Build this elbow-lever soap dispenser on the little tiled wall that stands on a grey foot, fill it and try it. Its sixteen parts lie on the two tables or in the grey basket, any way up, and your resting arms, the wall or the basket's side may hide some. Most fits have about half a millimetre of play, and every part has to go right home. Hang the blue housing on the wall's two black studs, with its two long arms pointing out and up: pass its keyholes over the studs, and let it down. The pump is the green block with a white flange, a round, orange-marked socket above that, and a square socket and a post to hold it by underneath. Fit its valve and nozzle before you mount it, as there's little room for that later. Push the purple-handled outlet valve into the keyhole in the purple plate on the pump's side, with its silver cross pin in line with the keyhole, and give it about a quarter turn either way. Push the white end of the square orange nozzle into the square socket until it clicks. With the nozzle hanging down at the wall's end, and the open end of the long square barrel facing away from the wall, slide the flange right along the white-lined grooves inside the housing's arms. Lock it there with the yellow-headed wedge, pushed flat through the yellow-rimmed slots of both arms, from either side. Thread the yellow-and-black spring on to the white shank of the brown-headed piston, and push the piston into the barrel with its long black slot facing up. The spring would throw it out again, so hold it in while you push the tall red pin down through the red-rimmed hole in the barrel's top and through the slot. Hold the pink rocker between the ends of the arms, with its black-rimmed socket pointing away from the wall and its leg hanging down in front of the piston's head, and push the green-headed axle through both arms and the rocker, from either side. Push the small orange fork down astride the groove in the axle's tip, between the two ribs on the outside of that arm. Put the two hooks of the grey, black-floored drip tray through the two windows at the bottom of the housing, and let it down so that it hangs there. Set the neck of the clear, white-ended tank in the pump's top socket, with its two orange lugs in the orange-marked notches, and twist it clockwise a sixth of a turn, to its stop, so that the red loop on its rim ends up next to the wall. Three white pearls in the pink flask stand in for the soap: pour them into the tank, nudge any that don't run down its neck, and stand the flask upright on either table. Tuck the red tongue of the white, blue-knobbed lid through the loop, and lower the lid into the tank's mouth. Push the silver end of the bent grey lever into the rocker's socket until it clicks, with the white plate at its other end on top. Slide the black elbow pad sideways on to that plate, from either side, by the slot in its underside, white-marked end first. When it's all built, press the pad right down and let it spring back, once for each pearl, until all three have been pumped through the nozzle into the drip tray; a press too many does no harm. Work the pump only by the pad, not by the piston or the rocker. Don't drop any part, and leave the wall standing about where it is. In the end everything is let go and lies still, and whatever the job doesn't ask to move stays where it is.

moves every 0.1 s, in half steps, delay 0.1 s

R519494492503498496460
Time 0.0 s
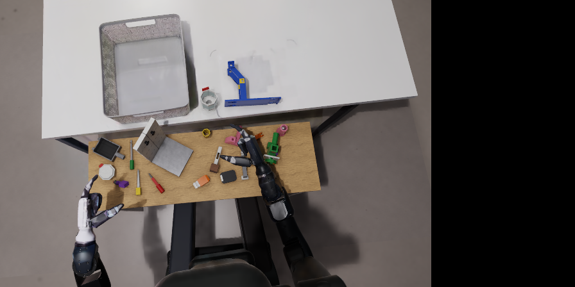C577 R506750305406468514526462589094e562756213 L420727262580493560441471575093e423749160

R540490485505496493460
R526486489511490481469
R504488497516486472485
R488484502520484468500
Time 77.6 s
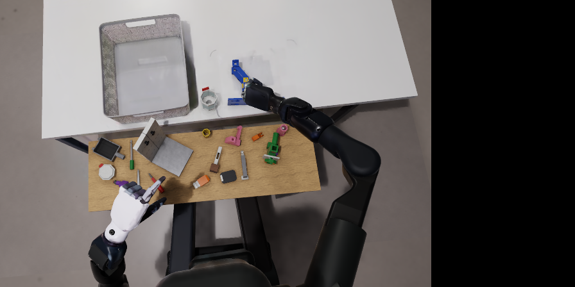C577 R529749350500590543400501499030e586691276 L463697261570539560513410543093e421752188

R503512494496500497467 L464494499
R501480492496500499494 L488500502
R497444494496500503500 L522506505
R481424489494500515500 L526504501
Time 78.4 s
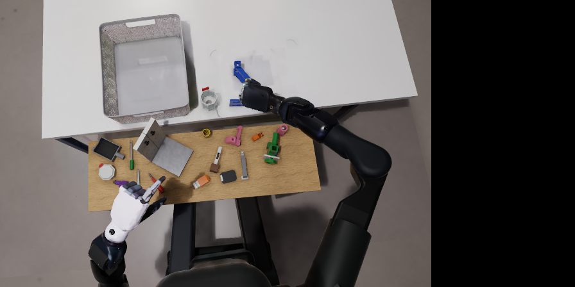C577 R524740344490594533400490499000e590686275 L463696261570538560513410542093e421753189

R482454498498500514500e504472503
R480452497500498514500e502470502
R481446506504498513500
R483448508504500513500
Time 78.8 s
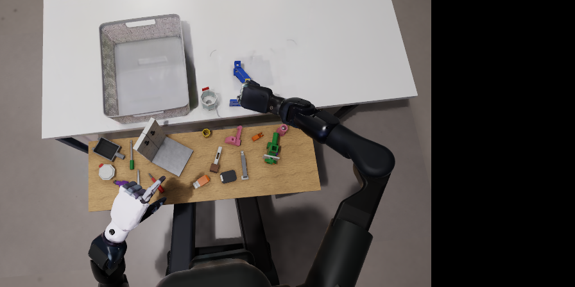C577 R522738341485594529401485499000e591684275 L463697261570538560513410542093e421753189

R485458504503500510500
R488462502503500508500
R488462502503500508500
R487462504503500510500
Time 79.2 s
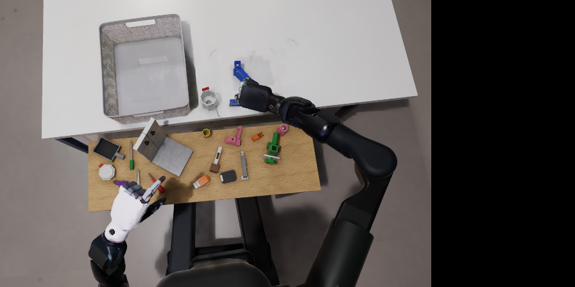C577 R519734340480594528402480499000e591683275 L463697261570538560513410542093e421753189

R491464505503500508500
R493470507503500504500e498480502
R495474507e497480504
R492468511505500505500
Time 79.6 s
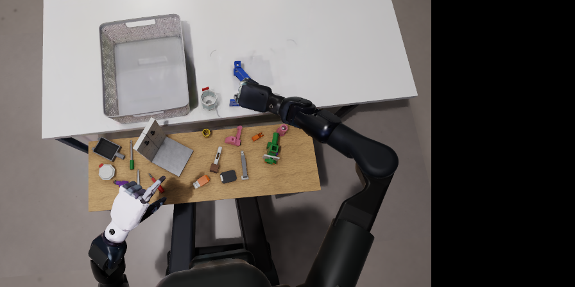C577 R519734340480594527402479499000e591681275 L463697262570538560513410542093e421753189

R492466511505500507500
R493472509505500505500
R497482506
R499490504
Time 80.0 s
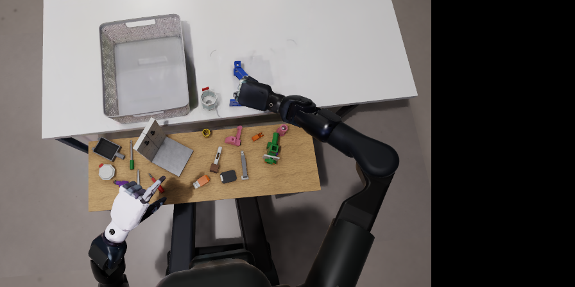C577 R518730341477593529403477498000e591680275 L463697261570538560513410542093e421753189

R500494502
hold
hold
hold
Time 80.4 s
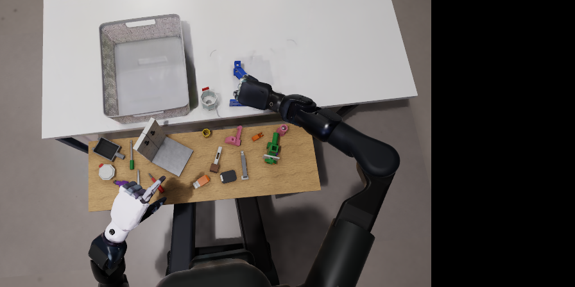C577 R518729341477593529403476498000e591680275 L463697261570538560513410542093e421753189

hold
R485476488494500511500
R471454476489498521500
R470448472491496521500
R470454466489494521500
R467456461485494522500
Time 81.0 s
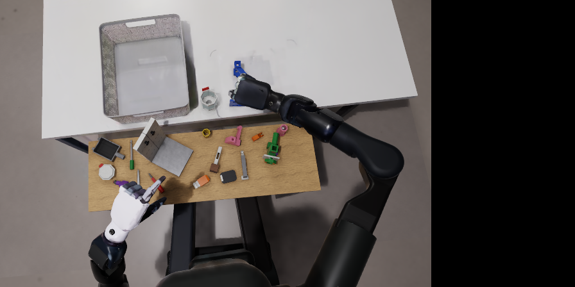C577 R511719336462590522408461500000e593678274 L463697262570538560513410542093e421753189

R472464466487494518500
R471472462485492518500
R464474453481490524500
R473484462486492516500
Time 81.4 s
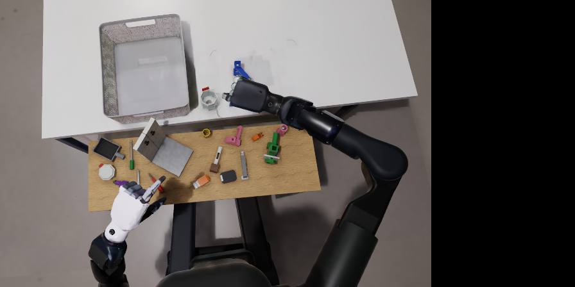C577 R505711330448585512415448500000e594678274 L463697262570538560513410542093e421753189

R473496458482492516500
R465492449475492521500
R458494440472490525500e496514501
R458502438470488524500
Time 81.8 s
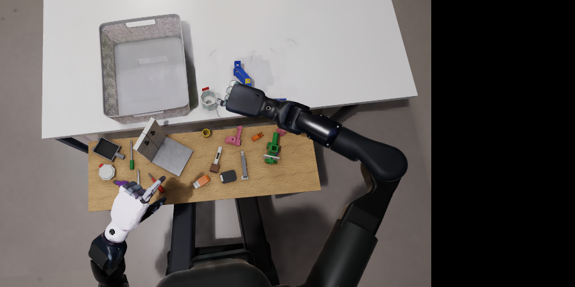C577 R499707321436577498423436505000e594680273 L463697262570538560513410542093e421753189

R460502440471488522500
R461504442471488522500
R464510441469488522500
R464514441467490522500
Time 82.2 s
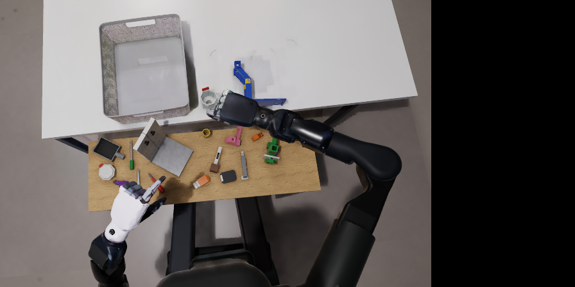C577 R492705311424562480435425514000e593684274 L463697262570538560513410542093e421753189

R467516443467490522500
R467516445467490522500
R471518448465492521500
R471518446465490521500
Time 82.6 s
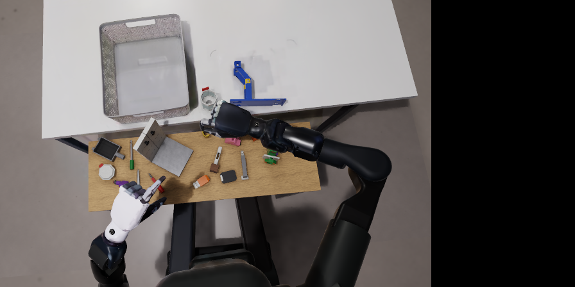C577 R486705302417543465446420528000e591691273 L463697262570538560513410542093e421753189

R475518448465492521500
R476514450465492521500
R478512453465492521500
R480510455465494521500
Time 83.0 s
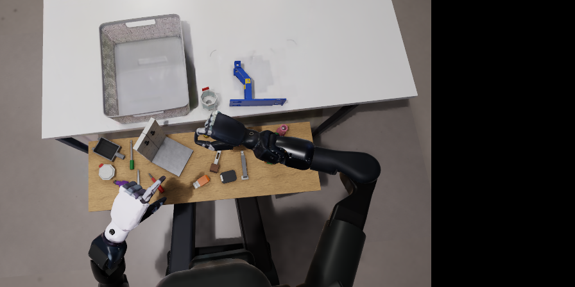C577 R482706294414521454457422545000e588699272 L463697262570538560513410542093e421753189

R482510457465494521500
R484508457465494521500
R487506460465494523500
R489504462465494523500e486568470
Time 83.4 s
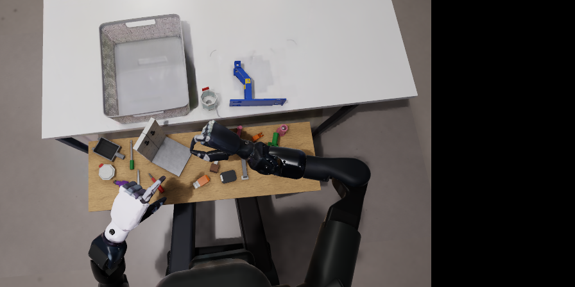C577 R479706287414493450468429563000e586710269 L463697262570538560513410542093e421753189

R491504464465496521500e486568466
R491512462463496521500
R495510465463496521500
R496504471465498523500
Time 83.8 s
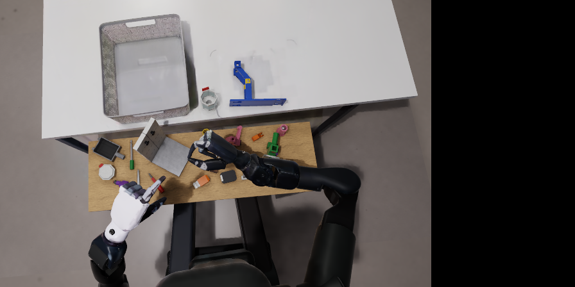C577 R478706282417469453477442578000e584720264 L463697262570538560513410542093e421753189

R500500474467498524500
R500500474465498523500e482564451
R503498476464498525500e481568443
R502510472463498523500
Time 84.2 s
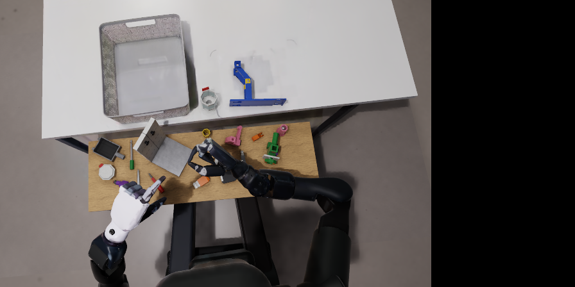C577 R479703280424447463487457589000e581729257 L463697262570538560513410542093e421753189

R503512474463498523500
R507502479464500525500
R510500483466502526500e479556435
R512500485466502526500e476558426
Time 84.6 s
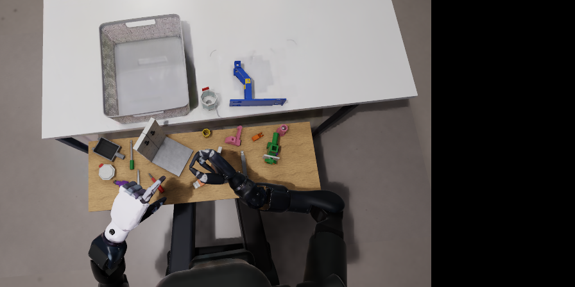C577 R481703277434428478493477597000e578738248 L463697262570538560513410542093e421753189

R511510481463500523500
R511512481463500523500
R516508488465504523500e474546424
R519506491466504526500e471546415
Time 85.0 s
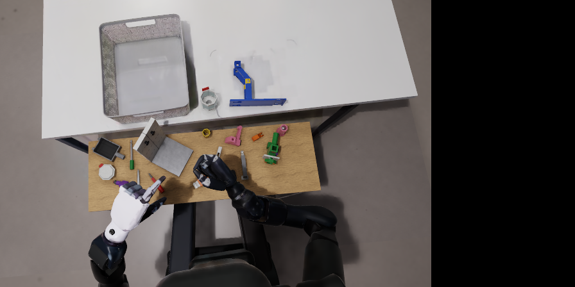C577 R484703277445416497497499600000e575746237 L463697262570538560513410542093e421753189

R516512484464502525500
R518514486464504525500
R523510493467506524500e469530419
R521508495471506522500e469526419
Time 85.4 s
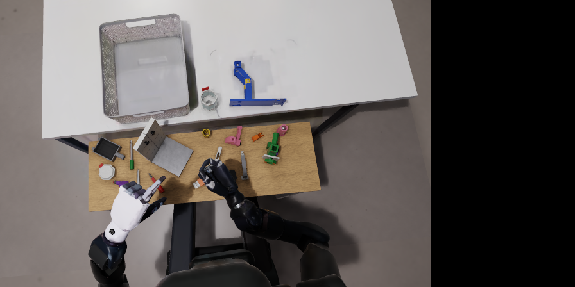C577 R488705276459410518498521598000e571752224 L463697262570538560513410542093e421753189

R512512487478502517500
R509510491480502513500
R515508496482504514500e475512444
R517506496484504514500e472512440
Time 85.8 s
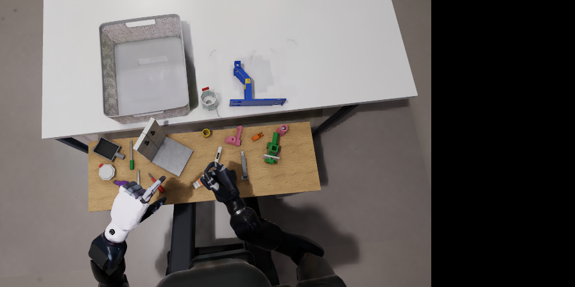C577 R491706275467410530498532595000e567754215 L463697262570538560513410542093e421753189

R509510491482502514500
R505506493488502511500
R504502497495502505500
Re490502485
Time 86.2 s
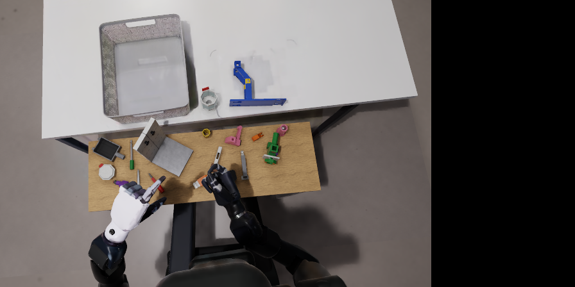C577 R492708274474411538496540592000e564756208 L463697262570538560513410542093e421753189

Re492502487
R499500496
hold
hold
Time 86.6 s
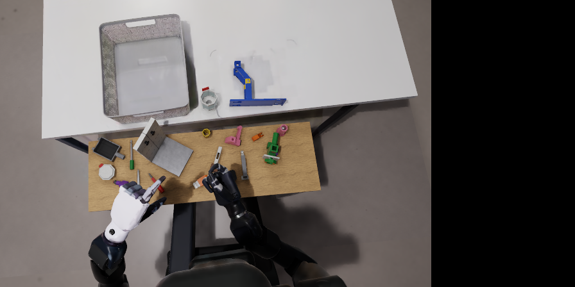C577 R493708275475411539497541591000e563756207 L463697262570538560513410542093e421753189

hold
hold
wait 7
R513516492504498497536
R524530485509498493536
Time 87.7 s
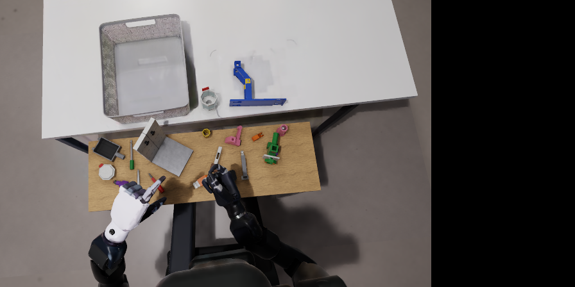C577 R493707274475411537496539592006e563756206 L463697262570538560513410542093e421753189

R521532491503500490520
R501522494512500484505e511498481
R483506492525498477500e498500498
R473506492523496479500
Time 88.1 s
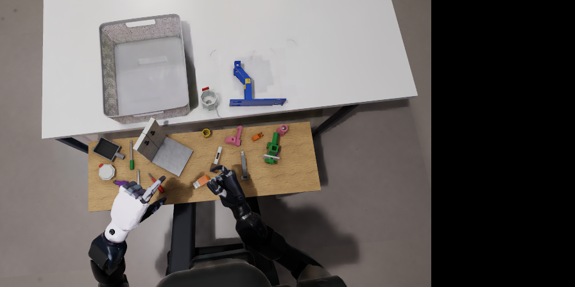C577 R494710271466410526498528596029e568755204 L463697262570538560513410542093e421753189

R475502495521496483500
R480500497520498485500
R488500498512498489500
R490502499511498491500
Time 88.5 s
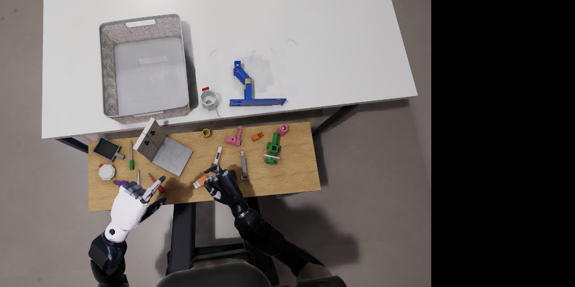C577 R490711270457411515499517598029e568755206 L463697262570538560513410542093e421753189

R488502498514498488500e497500506
R486502498516496488500e497500506
R486504498514498488500
R488504498509498491500
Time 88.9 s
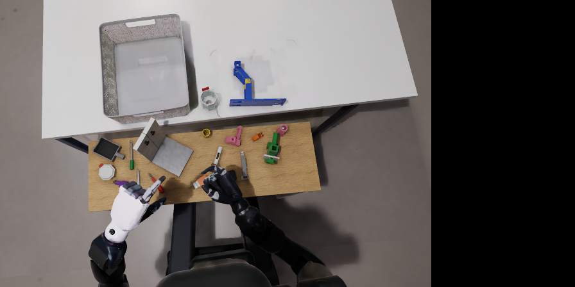C577 R488711269451413507498509600029e568755207 L463697262570538560513410542093e421753189

R496500501
hold
hold
hold
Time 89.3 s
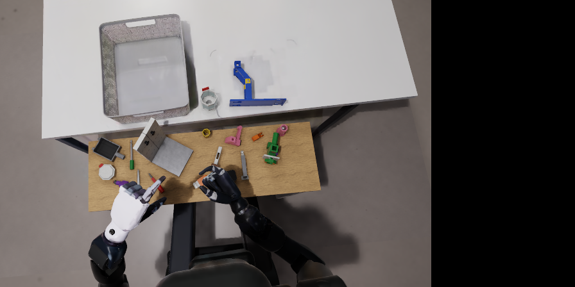C577 R487711269449414504497506600030e568755209 L463697262570538560513410542093e421753189

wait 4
R489502494513498492500
R477506491525496481500
R477508493531496478500
R479510493531496478500
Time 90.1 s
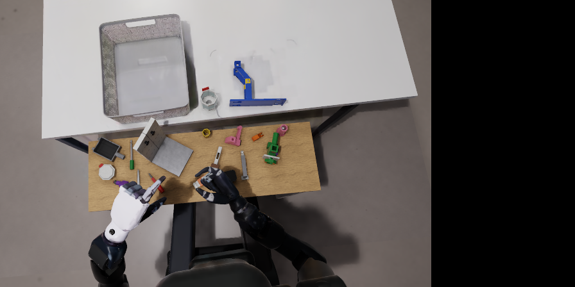C577 R484712267442419493496495600030e569755212 L463697262570538560513410542093e421753189

R478514495531494478500
R480514495531494478500
R482516498531496478500e508492531
R484518498531494478500e506492529
